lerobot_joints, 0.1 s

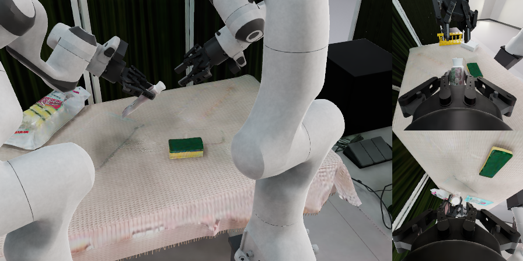R joints 16 6 -28 -132 68 118 -12, 534 -191 218, 22 76 -61, -97 10 -23, 50. L joints 19 42 -42 -102 -36 126 72, 567 -96 161, -26 -77 -58, -95 32 0, 36. Camera -592 142 836, 78 -26 -57, -32 -95 1
{"right_j1.pos": 16.4, "right_j2.pos": 5.8, "right_j3.pos": -27.8, "right_j4.pos": -132.4, "right_j5.pos": 67.5, "right_j6.pos": 117.9, "right_j7.pos": -12.0, "right_grip.pos": 58, "left_j1.pos": 19.2, "left_j2.pos": 42.0, "left_j3.pos": -42.0, "left_j4.pos": -102.2, "left_j5.pos": -35.8, "left_j6.pos": 126.5, "left_j7.pos": 71.9, "left_grip.pos": 42}

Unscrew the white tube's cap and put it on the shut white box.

{"right_j1.pos": 16.6, "right_j2.pos": 6.3, "right_j3.pos": -27.2, "right_j4.pos": -132.3, "right_j5.pos": 68.7, "right_j6.pos": 118.2, "right_j7.pos": -12.3, "right_grip.pos": 59, "left_j1.pos": 19.2, "left_j2.pos": 42.0, "left_j3.pos": -42.0, "left_j4.pos": -102.2, "left_j5.pos": -35.8, "left_j6.pos": 126.5, "left_j7.pos": 71.9, "left_grip.pos": 0}
